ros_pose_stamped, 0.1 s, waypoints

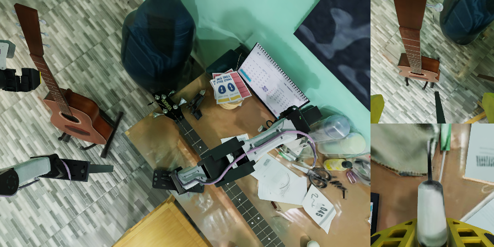R 198 -561 81, -5 -10 -99, -87 49 0, 24. L 275 268 297, 45 -3 -89, -1 -100 3, 94. Camera 53 -250 1044, 17 2 -99, 10 -99 0
right_pose: {position: {x: 0.1981, y: -0.5614, z: 0.0810}, orientation: {x: 0.504, y: -0.862, z: 0.029, w: 0.047}}
right_gripper: {position: 0.0237}
left_pose: {position: {x: 0.2751, y: 0.2684, z: 0.2968}, orientation: {x: 0.973, y: -0.001, z: 0.231, w: 0.013}}
left_gripper: {position: 0.0944}

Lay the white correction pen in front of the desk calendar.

right_pose: {position: {x: 0.2160, y: -0.5395, z: 0.0910}, orientation: {x: 0.480, y: -0.874, z: 0.059, w: 0.053}}
right_gripper: {position: 0.0171}
left_pose: {position: {x: 0.2751, y: 0.2683, z: 0.2968}, orientation: {x: 0.973, y: -0.002, z: 0.231, w: 0.013}}
